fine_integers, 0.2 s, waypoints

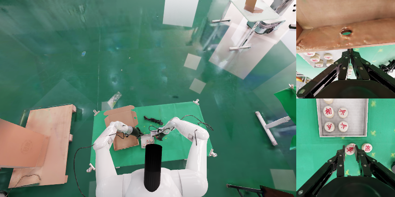R 366 -89 52, -1 28 -96, 100 1 -1, 24. L 410 56 25, 1 -45 -89, 100 2 0, 2. Camera 55 0 1442, 48 -2 -88, -7 -100 -2
36551,-8862,5211,-20545,-20798,-2812,2406,40991,5617,2486,19410,19762,-4577,170

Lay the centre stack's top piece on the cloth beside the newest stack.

37152,-11249,5016,-20547,-20779,-2861,1982,40972,5641,2495,19418,19760,-4574,0
